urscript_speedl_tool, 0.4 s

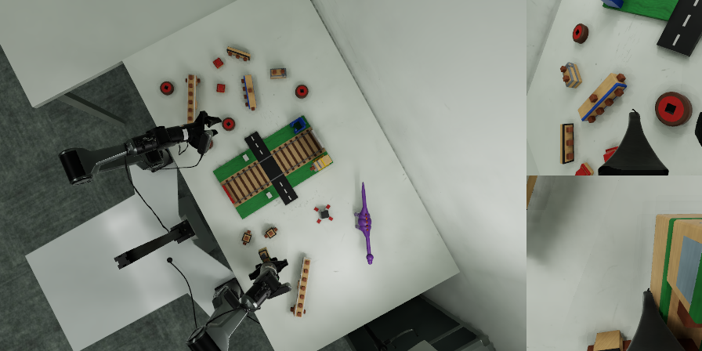R 25 1270 -282, 3 100 3, -92 4 -39, 31. L -167 1197 228, 70 65 30, -32 66 -67, 47. Camera 1331, 0 100 4, 100 0 0

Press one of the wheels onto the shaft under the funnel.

speedl(in_tool([-0.085, -0.038, -0.034, 0.19, -0.23, -0.31]), a=5) # right
rq_move(255) # right
speedl(in_tool([0.000, 0.000, 0.000, 0.00, 0.00, 0.00]), a=5) # left
rq_move(134) # left
